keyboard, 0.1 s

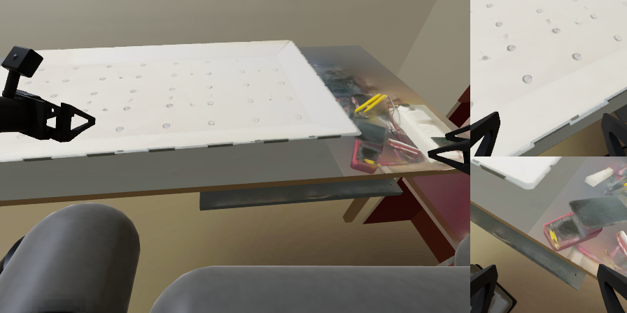R 455 346 370, -49 61 63, 79 0 61, 89. L -335 286 394, 31 57 76, 92 0 -38, 89. Base. Camera 544, 0 72 70, 100 0 0

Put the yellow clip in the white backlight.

L> x1 B 5 1 0.0
